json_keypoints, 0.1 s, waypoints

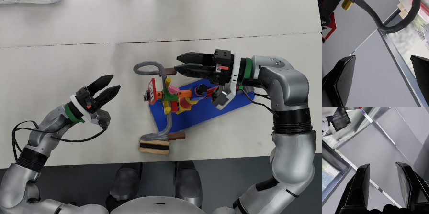R 341 -38 346, 12 99 -9, -76 15 63, 29. L 334 127 195, 62 -78 2, 57 43 -71, 62. Camera 176 -7 862, 15 2 -99, 3 -100 -1
{"right": {"points": [325.7, -156.2, 357.3, 359.4, -41.4, 330.8, 321.8, -33.8, 361.6]}, "left": {"points": [259.5, 221.4, 192.2, 357.1, 144.7, 166.3, 310.9, 110.0, 224.1]}}

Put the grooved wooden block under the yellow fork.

{"right": {"points": [302.7, -188.5, 315.6, 337.0, -71.1, 311.1, 304.4, -70.0, 346.1]}, "left": {"points": [252.6, 219.7, 184.2, 347.6, 147.6, 141.4, 318.6, 114.6, 210.2]}}
